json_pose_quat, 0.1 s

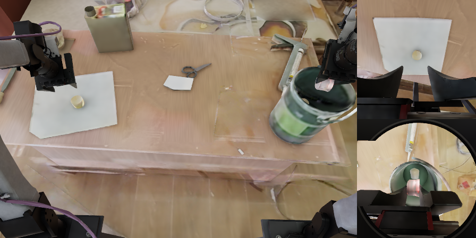R 405 -400 240, 48 -14 -87, -24 -97 2, 32. L 455 418 131, 47 11 -88, 24 -97 0, 72. Camera -28 3 759, 49 2 -87, 2 -100 -1
{"right": {"position": [0.405, -0.400, 0.240], "rotation": [0.042, 0.959, -0.116, 0.256], "gripper": 0.032}, "left": {"position": [0.455, 0.418, 0.131], "rotation": [0.030, -0.962, -0.115, -0.246], "gripper": 0.072}}

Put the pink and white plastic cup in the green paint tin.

{"right": {"position": [0.393, -0.403, 0.192], "rotation": [0.037, 0.963, -0.109, 0.245], "gripper": 0.030}}
